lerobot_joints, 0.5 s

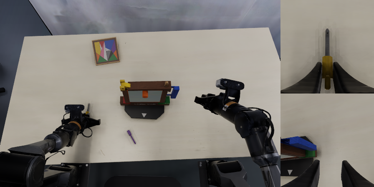R joints 7 56 -45 9 49 15, 247 -241 238, 58 17 -80, -13 -95 -30, 26. L joints -5 87 -11 3 -17 -10, 254 257 35, 59 -6 -80, -6 -100 3, 12. Camera 7 6 907, 37 0 -93, -3 -100 -1
{"right_j1.pos": 6.6, "right_j2.pos": 56.1, "right_j3.pos": -45.2, "right_j4.pos": 9.3, "right_j5.pos": 48.7, "right_j6.pos": 14.9, "right_grip.pos": 26, "left_j1.pos": -4.6, "left_j2.pos": 87.5, "left_j3.pos": -10.9, "left_j4.pos": 3.4, "left_j5.pos": -16.8, "left_j6.pos": -10.3, "left_grip.pos": 12}

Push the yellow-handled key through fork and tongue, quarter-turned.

{"right_j1.pos": 19.2, "right_j2.pos": 70.8, "right_j3.pos": -50.9, "right_j4.pos": 27.8, "right_j5.pos": 36.9, "right_j6.pos": 42.9, "right_grip.pos": 0, "left_j1.pos": -38.6, "left_j2.pos": 72.3, "left_j3.pos": -27.2, "left_j4.pos": 26.1, "left_j5.pos": 27.5, "left_j6.pos": -53.2, "left_grip.pos": 0}
